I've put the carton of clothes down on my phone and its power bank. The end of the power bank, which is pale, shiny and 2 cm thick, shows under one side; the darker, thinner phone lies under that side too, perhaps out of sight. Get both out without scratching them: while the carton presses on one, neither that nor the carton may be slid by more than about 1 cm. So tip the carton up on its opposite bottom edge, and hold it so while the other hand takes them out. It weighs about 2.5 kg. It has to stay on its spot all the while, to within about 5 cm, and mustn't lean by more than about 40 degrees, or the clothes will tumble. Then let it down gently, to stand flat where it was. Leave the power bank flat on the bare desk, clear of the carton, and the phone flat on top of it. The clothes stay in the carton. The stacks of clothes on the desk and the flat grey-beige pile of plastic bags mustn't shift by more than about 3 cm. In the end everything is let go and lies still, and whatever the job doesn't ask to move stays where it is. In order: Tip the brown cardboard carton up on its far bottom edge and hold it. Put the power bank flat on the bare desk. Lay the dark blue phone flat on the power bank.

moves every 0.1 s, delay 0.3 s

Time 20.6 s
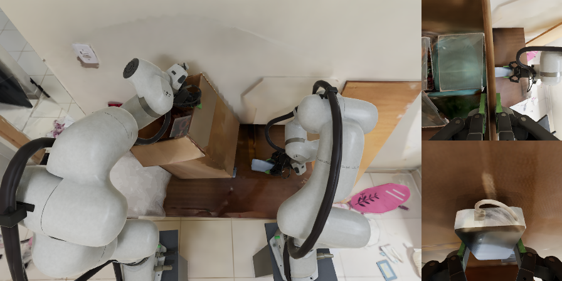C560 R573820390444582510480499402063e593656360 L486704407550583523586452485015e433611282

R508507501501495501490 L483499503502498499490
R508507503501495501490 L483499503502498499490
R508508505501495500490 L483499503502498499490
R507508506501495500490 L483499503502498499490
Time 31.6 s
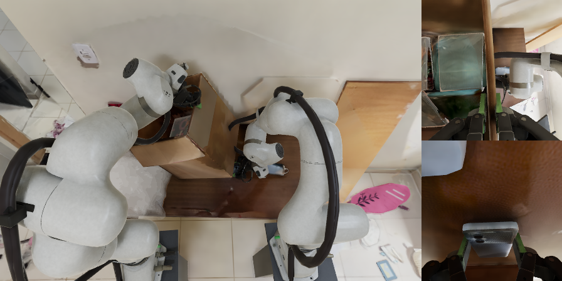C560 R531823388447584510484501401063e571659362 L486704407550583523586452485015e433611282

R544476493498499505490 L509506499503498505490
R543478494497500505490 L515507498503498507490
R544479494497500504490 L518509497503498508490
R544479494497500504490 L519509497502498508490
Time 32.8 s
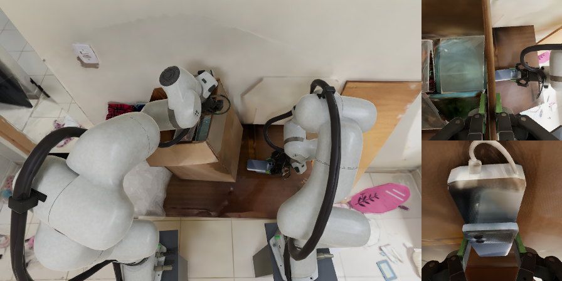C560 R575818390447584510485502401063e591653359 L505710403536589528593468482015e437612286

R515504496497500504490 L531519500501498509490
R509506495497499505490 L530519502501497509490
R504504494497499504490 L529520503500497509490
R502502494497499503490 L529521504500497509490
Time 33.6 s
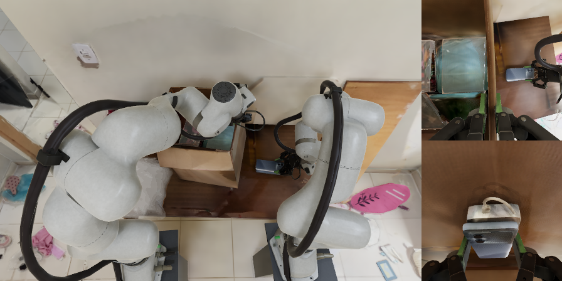C560 R584819389445583511484502401063e596655358 L528722398517593532597488481015e440615301

R502502494497499502490 L508510507500497506490
R502502494 L506508508500497506490
R502502495 L504507508500497505490
R502502495 L501505509501497505490
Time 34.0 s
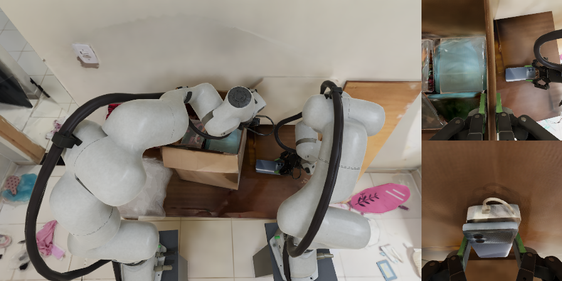C560 R584819389444582510484501401063e596655358 L534727397513594532598493481015e442618308

R502502495 L499503509501497504490
R501502495 L498502510501497504490
R501502496 L497502510501497504490
R501502496 L496501510501497504490
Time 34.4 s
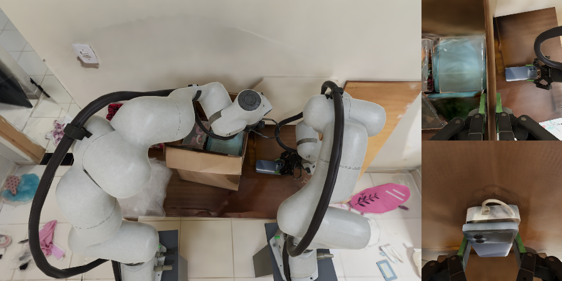C560 R585819389443582509484500401063e597655358 L538730396510594532598496480015e444620312

R501502496 L496501510501497504490
R501502496 L495500510501497503490
R501502496 L495500510501497502490
R501502496 L495500510501497502490
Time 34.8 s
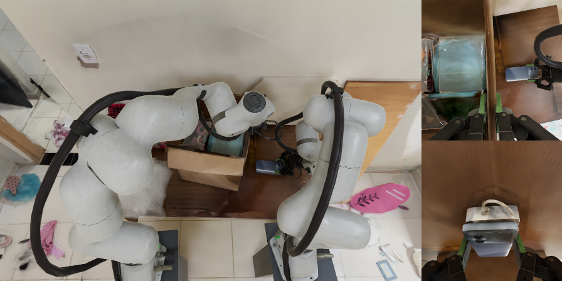C560 R585819389443582509485500401063e597655358 L539731395508594533598499480015e445621314

R501502496 L495500510501497502490
R501502496 L495500510501497502490
R501502496 L495500510501497502490
R501502496 L495500510
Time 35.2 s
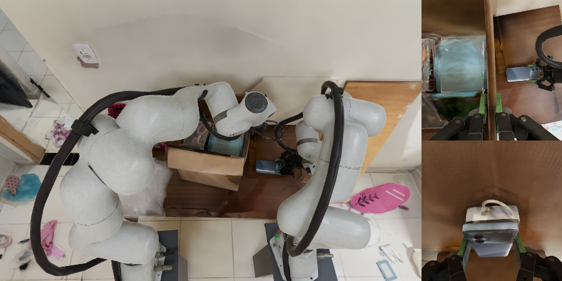C560 R585819389443582509485500401063e597655358 L539731396507594533598500481015e446621314

R501502496 L496500510
R501502496 L496500510
R501502496 L496500510
R501502496 L496500510
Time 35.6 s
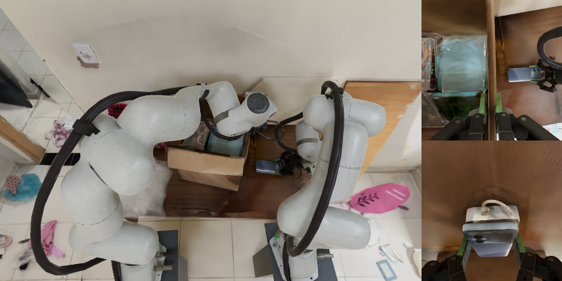C560 R585819389443582509485500401063e597655358 L539731396505594533598501482015e446621314

R501502496499500500524 L496500510500499500540
R501502496499500500524 L496500510500499500540
R501502496499500500524 L496500509500499500540
R500502497500500500519 L497502506500500500529
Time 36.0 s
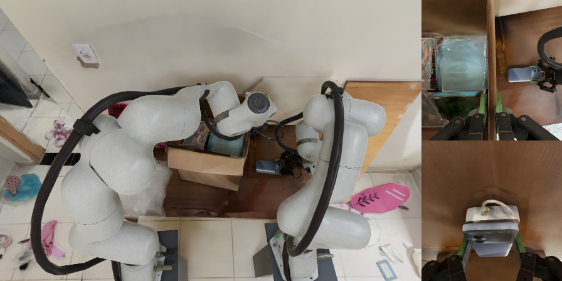C560 R585819389443582509485500401063e597655359 L539731396505594533598501483015e446621314

R498498502501500500505 L500504498499501500515
R497495506 L502505494
R497493507 L502503494
R497494506 L501501495
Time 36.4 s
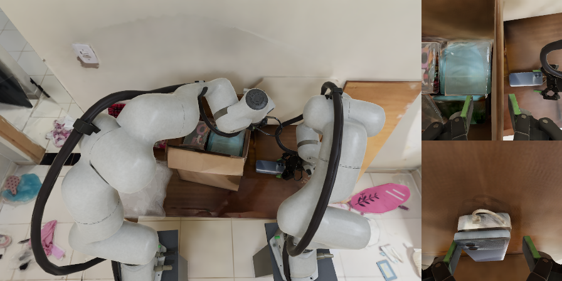C560 R585821386443582507485498401087e597657359 L538730400505594534599501485055e446622315

R497494503 L500499496
R498494502 L499499498
R500495500 L498499499
R500496499 L497499499
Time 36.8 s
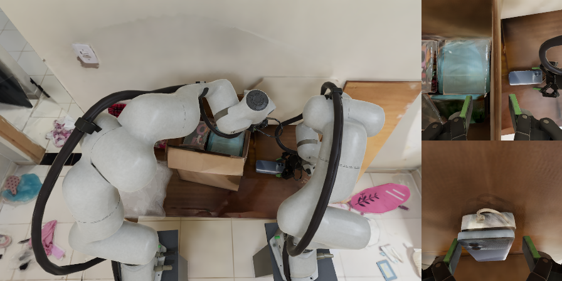C560 R585821388443582508485499401087e597657359 L539731398505594534599501484055e446622316

R500497498 L497500499
R502493496 L497493499
R504488495 L498487498
R512471495 L498467498
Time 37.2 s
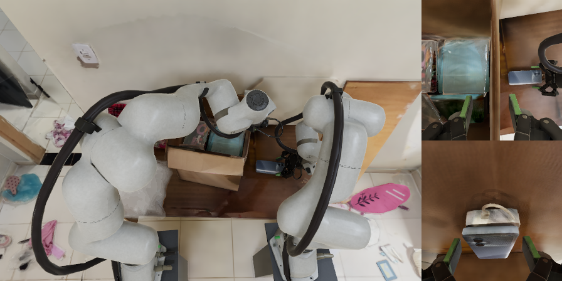C560 R585820389443582508485500401087e597656359 L539731399505594534599500484055e446622316

R518457495 L498448498
R519454494 L497443498
R515455494 L497445497
R507469493498501502500 L497463495
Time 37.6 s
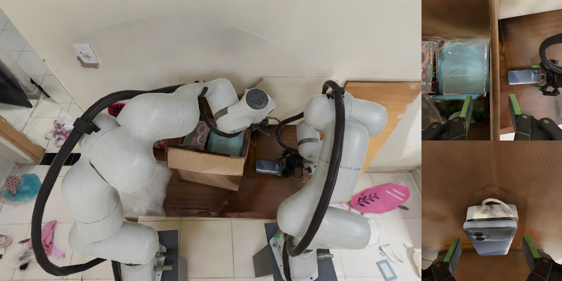C560 R587816389444582509485501401087e597652356 L539727399506594533598500482055e445621314

R501482492497501502500 L497479494
R497493492497500502500 L498491495
R497499493496500502500 L498496496
R497500495497499502500 L498496496
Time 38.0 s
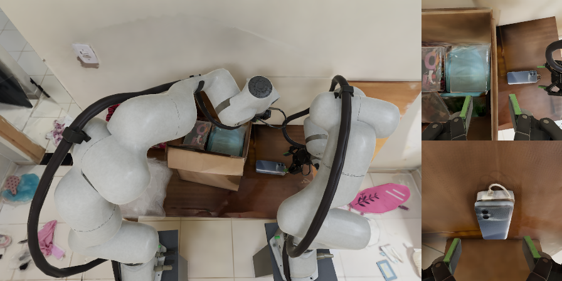C560 R592805389445583511484503401087e597644351 L539715399505593535598501483055e444618309

R498500497497499502500 L498496496
R499500498498500502500 L498496497
L498495499
L498495500
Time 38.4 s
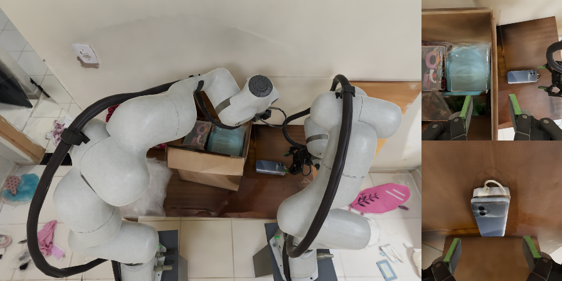C560 R591805387444582510485501401087e597642350 L539715398505594534599501483055e444618308

R501502501 L498496500
R500502502 L499498500
R500502502
R500502502
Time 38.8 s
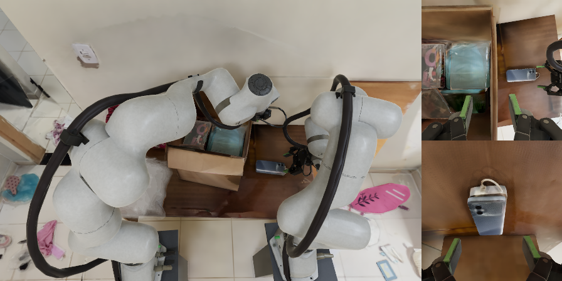C560 R591804386443582509484500401087e597642350 L538714398505594533599500483055e444618307

R500502502
R500502502 L501502499
R500502502 L501502499
R500502502 L501502499
R500502501 L501502499
R500502500
R500502500
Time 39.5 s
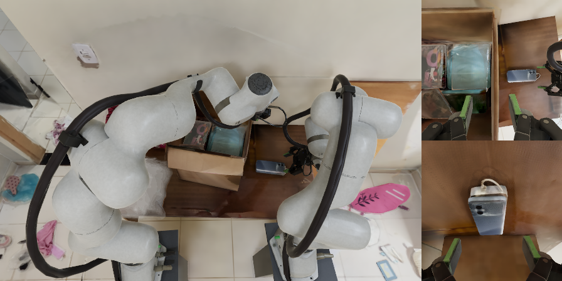C560 R591804387443582509484500401087e597643350 L538713398505594534599501484055e444617307

hold
hold
hold
hold
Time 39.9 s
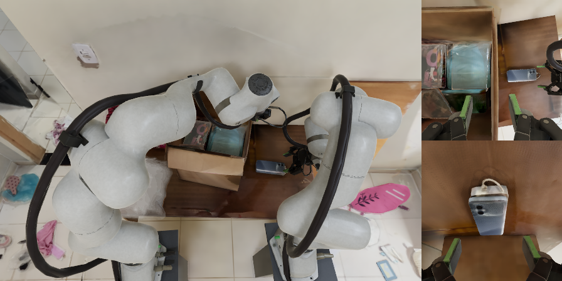C560 R591805387443582509485500401087e597643350 L538713398505594534599501483055e444617307

hold
hold
hold
hold
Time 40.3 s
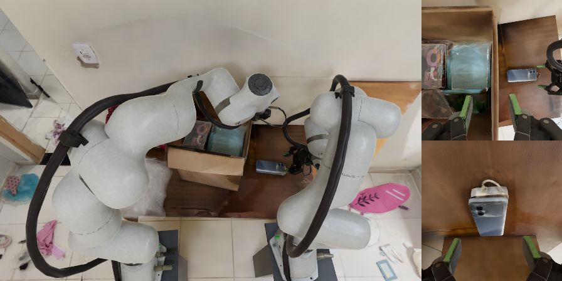C560 R591805387443582509484500401087e597643351 L538713398505594533599501483055e444617307

hold
hold
hold
hold
